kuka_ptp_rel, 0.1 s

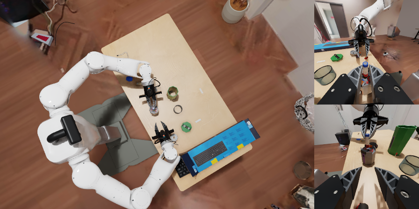R joints -24 -34 -12 -77 56 -15 49, 423 -119 69, 7 86 -51, 100 -9 0, 36. L joints 22 -59 9 -56 -64 -21 -66, 434 -8 115, -21 -91 -35, -97 23 -1, 13. Camera 388 -162 1407, 6 12 -99, 90 -43 0

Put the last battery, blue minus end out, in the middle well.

R: GRIP(34.5)
L: PTP_REL {A1 0.35, A2 -0.23, A3 -0.03, A4 0.39, A5 -0.04, A6 -0.19, A7 0.00}
L: GRIP(0.0)
